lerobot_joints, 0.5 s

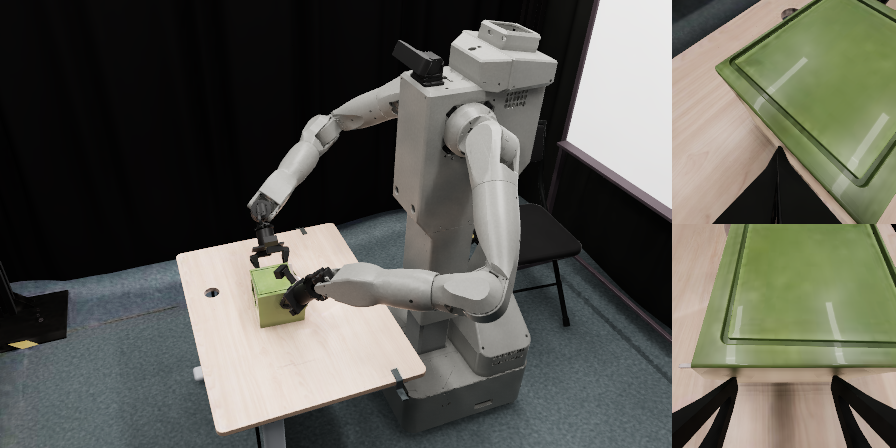R joints -46 -43 71 87 -29 -17 46, 571 -38 83, 3 74 -68, 100 -4 -1, 79. L joints 36 53 -65 -101 51 32 4, 582 125 89, 48 -52 -71, -75 -66 -3, 0. Camera 885 1440 1298, -28 -78 -56, -94 34 0
{"right_j1.pos": -46.0, "right_j2.pos": -43.1, "right_j3.pos": 71.1, "right_j4.pos": 86.6, "right_j5.pos": -29.2, "right_j6.pos": -16.6, "right_j7.pos": 46.1, "right_grip.pos": 88, "left_j1.pos": 36.4, "left_j2.pos": 53.1, "left_j3.pos": -64.8, "left_j4.pos": -101.3, "left_j5.pos": 51.4, "left_j6.pos": 31.9, "left_j7.pos": 4.5, "left_grip.pos": 0}

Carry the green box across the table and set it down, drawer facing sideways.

{"right_j1.pos": -46.3, "right_j2.pos": -43.1, "right_j3.pos": 69.4, "right_j4.pos": 89.7, "right_j5.pos": -30.7, "right_j6.pos": -18.2, "right_j7.pos": 46.2, "right_grip.pos": 89, "left_j1.pos": 37.0, "left_j2.pos": 53.3, "left_j3.pos": -63.9, "left_j4.pos": -104.8, "left_j5.pos": 53.6, "left_j6.pos": 33.5, "left_j7.pos": 6.6, "left_grip.pos": 0}
